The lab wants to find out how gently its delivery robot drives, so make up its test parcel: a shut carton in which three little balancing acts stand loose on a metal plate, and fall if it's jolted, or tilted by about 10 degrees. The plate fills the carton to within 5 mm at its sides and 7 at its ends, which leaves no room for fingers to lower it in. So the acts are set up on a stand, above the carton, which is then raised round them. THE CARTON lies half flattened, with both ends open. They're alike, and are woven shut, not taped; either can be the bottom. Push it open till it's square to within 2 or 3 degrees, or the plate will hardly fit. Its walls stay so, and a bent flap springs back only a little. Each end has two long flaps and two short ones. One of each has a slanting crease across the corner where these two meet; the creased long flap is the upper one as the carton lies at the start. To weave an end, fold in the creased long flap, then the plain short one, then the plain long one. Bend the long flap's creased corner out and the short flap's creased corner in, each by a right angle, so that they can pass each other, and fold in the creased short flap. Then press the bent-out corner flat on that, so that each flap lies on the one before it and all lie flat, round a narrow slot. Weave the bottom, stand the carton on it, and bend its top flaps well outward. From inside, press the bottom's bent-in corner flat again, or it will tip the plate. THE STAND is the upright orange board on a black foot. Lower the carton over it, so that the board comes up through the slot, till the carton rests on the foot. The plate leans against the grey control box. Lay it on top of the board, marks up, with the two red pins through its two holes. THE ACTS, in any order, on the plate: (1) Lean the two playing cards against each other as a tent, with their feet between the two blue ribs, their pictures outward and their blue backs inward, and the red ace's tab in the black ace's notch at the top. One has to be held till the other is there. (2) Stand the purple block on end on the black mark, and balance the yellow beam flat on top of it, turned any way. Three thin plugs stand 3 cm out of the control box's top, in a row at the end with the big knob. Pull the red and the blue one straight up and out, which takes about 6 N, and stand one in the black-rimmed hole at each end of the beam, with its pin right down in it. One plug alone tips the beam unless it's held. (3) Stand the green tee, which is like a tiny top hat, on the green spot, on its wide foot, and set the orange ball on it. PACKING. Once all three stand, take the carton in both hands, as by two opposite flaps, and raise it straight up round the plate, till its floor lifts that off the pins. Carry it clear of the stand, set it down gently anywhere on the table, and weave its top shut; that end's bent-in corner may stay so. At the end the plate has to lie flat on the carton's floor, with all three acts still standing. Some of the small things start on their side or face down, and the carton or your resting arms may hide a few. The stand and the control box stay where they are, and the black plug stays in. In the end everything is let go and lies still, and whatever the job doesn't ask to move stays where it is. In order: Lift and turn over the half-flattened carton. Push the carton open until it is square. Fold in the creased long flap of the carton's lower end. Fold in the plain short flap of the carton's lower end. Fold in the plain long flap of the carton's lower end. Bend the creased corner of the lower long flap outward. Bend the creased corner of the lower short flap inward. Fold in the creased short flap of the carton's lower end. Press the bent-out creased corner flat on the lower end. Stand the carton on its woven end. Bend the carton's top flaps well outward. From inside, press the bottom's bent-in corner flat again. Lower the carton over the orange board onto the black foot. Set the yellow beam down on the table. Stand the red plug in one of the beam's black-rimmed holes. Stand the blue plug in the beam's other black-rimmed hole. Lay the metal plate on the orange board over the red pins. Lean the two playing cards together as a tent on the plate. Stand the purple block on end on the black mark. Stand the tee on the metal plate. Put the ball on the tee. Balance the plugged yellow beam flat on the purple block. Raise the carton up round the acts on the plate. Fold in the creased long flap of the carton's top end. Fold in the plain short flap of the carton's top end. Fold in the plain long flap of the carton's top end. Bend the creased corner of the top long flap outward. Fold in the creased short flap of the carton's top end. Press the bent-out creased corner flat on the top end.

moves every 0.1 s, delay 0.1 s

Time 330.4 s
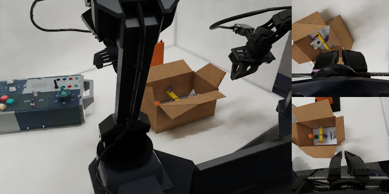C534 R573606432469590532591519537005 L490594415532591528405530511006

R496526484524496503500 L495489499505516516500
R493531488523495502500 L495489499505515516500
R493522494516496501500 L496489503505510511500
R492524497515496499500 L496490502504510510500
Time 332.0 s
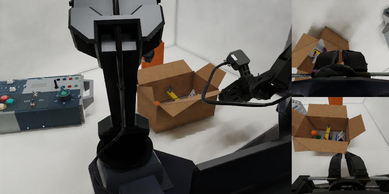C534 R561617421465568564588500548005 L489590411512596526410500543006

R469475511493501501500
R466479512489499499500
R464485515487498498500
R464489518486497498500
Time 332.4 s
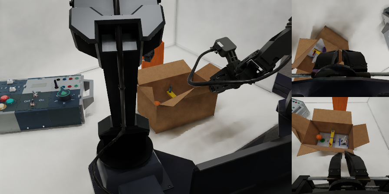C534 R553611425467575558586499551005 L489590412512596526410500543006

R466497520486494497500
R470505522486492496500
R476512520486490495500
R481515518486489495500
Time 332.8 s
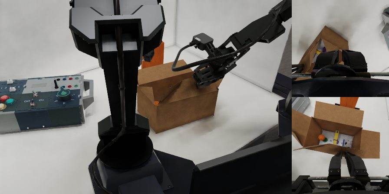C534 R544613432470586541579498561005 L489590412512596526409500542006

R486507511490494499500
R490499506495500502500
R497484509498494502500
R503473515498486501500
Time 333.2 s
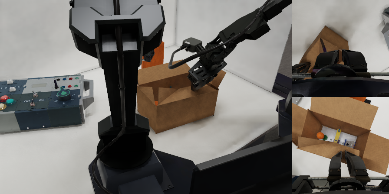C534 R542617435473592529572500569005 L489590412512596526409500542006

R506464522498484502500
R508461523497485503500
R510463522498484504500
R510464522498484505500
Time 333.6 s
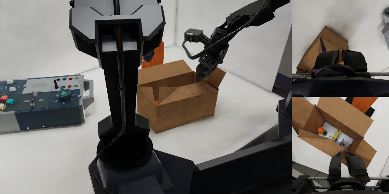C534 R547609441471594519553499585005 L489590412512596526409500542006

R516472523499484508500
R521479524500485511500
R527485524501486512500
R529490523501486512500
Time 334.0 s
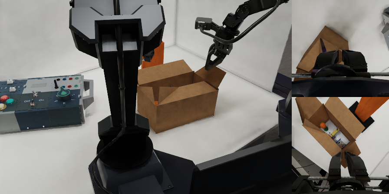C534 R555603449462592510528501596005 L489590412512596526409500542006

R530491523500486512500
R530492522499486512500
R522500517499488512500
R515508513499490512500
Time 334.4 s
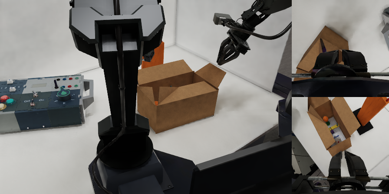C534 R567603457451587501505501600005 L489590412512596526409500542006

R503516505498492510500
R497517501498496508500
R494516500498498506500
R495508501499500505500
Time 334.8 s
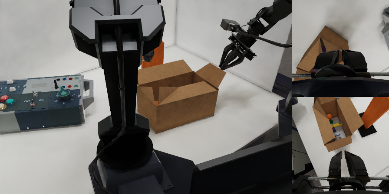C534 R569609458443582493492502600005 L489590412512596526409500542006

R496506502499501504500
R496506502500501503500
R496506503500501503500
R497505502500500503500
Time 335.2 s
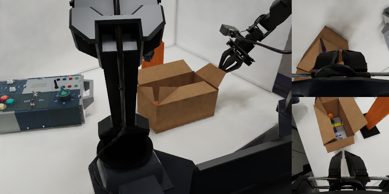C534 R568614458440580492489502599005 L489590412512596526409500542006

R497504502499500503500
R497504502499501503500
R497504502500501503500
R498502502
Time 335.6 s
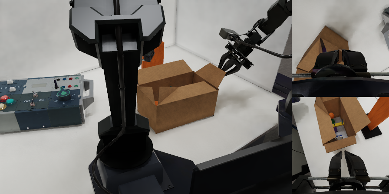C534 R567616457439579490487503599005 L489590412512596526409500542006

R498499504
R498497504
R499497504
R499496503
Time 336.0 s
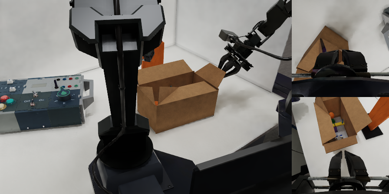C534 R567618457439578490487503599005 L489590412512596526409500542006

R499496504
R499497503
R499497502
R499497502
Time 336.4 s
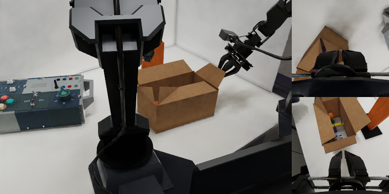C534 R567617457438578490488503599005 L489590412512596526409500542006

R499497502
R499498501
hold
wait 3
R494492499500500501494
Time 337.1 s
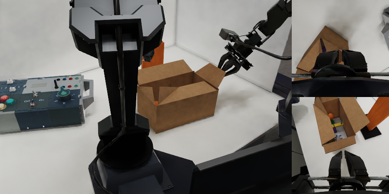C534 R567617458438578491488502599005 L489590412512596526409500542006

R489485496499500501494
R485480494
R483480491
R479484489
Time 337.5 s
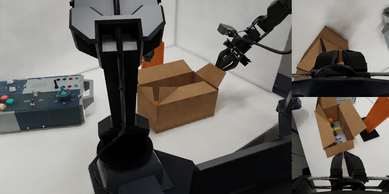C534 R564612457437577491490504599000 L489590412512596526409500542006

R476487488
R473494486
R472499486
R473508486501495500500
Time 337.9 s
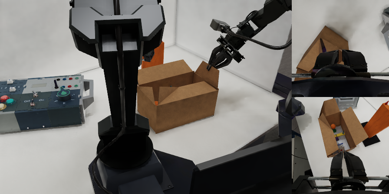C534 R556608453437577490489503599000 L489590412512596526409500542006

R474515487500493500500
R479522490500493500500
R483526491500493499500
R490518494500496499500
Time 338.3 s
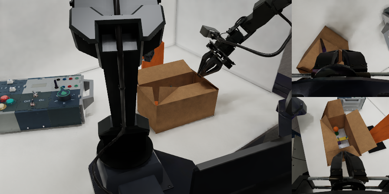C534 R548613449437577486482503598000 L489590412512596526409500542006

R495509496
R503488511499494503500
R508471525499490506500
R508476539498490507500
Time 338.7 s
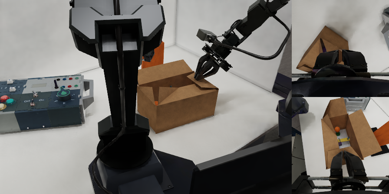C534 R546613450437575481476504597000 L489590412512596526409500542006

R504489543499491506500
R500500539499492505500
R498505538499492504500
R497507539498492504500
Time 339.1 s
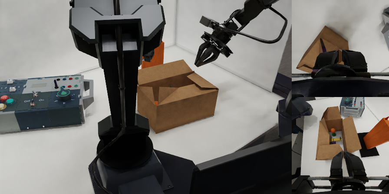C534 R547608464434570474466503594000 L489590412512596526409500542006

R497509539498493504500
R495515537498493504500
R493520534499493503500
R495518526500495502500
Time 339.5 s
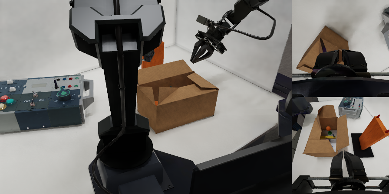C534 R546613478433566466458504591000 L489590412512596526409500542006

R493524512500497502500
R491531502
R491526498
R486513494
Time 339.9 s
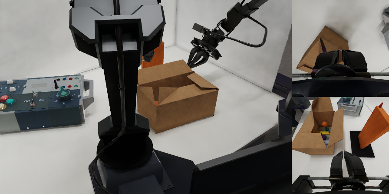C534 R544622483433565464455504589000 L489590412512596526409500542006

R480503490
R476499487
R475499487
R482486493
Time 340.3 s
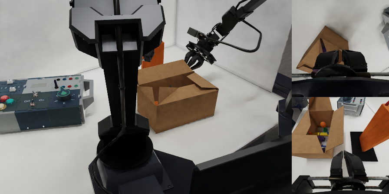C534 R538624480433565464455504589000 L489590412512596526409500542006

R488474498
R489466495
R486463489502498501500
R484467479503498501500
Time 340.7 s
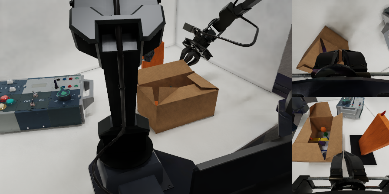C534 R534618479433565463456506590000 L489590412512596526409500542006

R484471472502498501500
R486476465503499499500
R489482461503501497500
R494488460504503493500
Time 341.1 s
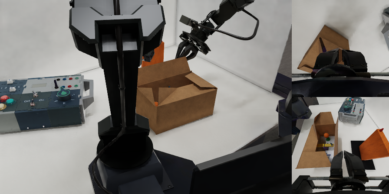C534 R530610471434566465456504590000 L489590412512596526409500542006

R497493460505505490500
R499499462506509489500
R500504464506512488500
R502511469505513489500
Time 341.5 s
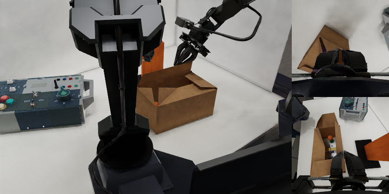C534 R528608459439575475467505594000 L489590412512596526409500542006

R503516472505511491500
R505524478504506494500
R507530481503502497500
R506522486
